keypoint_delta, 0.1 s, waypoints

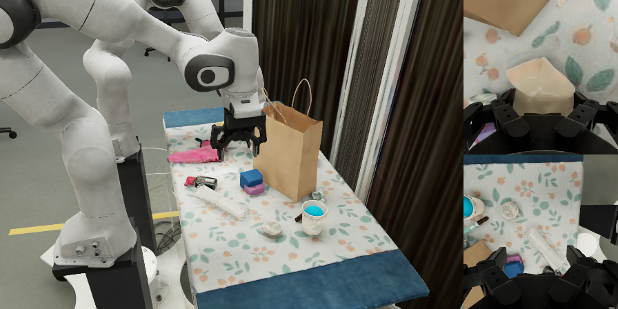R 17 558 849, 0 100 0, -97 0 -24, 85. L 116 790 1273, 17 98 -7, -98 17 4, 76. Camera 818, 0 55 84, 100 0 0

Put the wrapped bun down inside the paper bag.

R500500500504500501496500499 L488476503505499500496500501
